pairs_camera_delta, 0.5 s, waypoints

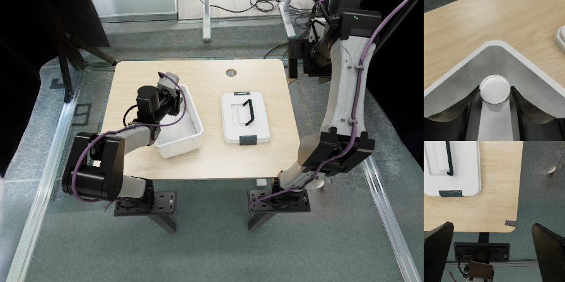R 272 -181 696, -2 0 100, 100 -1 2, 87. L -131 -162 892, 38 -65 66, 91 39 -14, 30. Camera 838, 0 -47 -88

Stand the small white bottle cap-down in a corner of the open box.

R: position x=+0 y=+0 z=+0 grip=+1 | L: position x=+8 y=-2 z=+47 rotation rx=-5.9 ry=-0.8 rz=+1.5 grip=-11
